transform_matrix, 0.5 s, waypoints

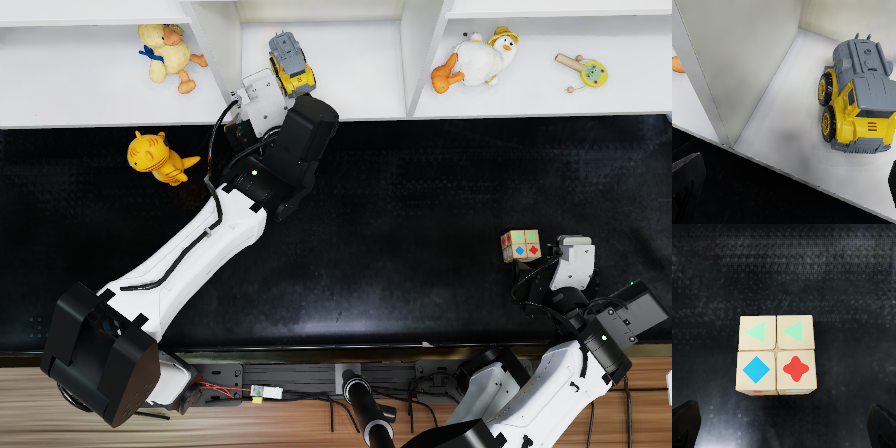R 185 -355 84, 69 -1 -72, -2 -100 0, 77. L 422 89 192, 83 25 -51, 35 -93 11, 88. Camera 58 -2 880, 25 -2 -97, -2 -100 1
right matrix: 0.721 -0.019 0.693 0.185 -0.014 -1.000 -0.013 -0.355 0.693 -0.001 -0.721 0.084; gripper: 0.077
left matrix: 0.444 0.350 0.825 0.422 0.270 -0.930 0.249 0.089 0.854 0.113 -0.507 0.192; gripper: 0.088

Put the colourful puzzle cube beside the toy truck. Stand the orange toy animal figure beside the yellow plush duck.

right matrix: 0.712 0.032 0.701 0.184 0.018 -0.999 0.028 -0.348 0.702 -0.007 -0.712 0.076; gripper: 0.078
left matrix: 0.288 0.298 0.910 0.343 0.078 -0.954 0.288 0.228 0.954 -0.012 -0.298 0.164; gripper: 0.089
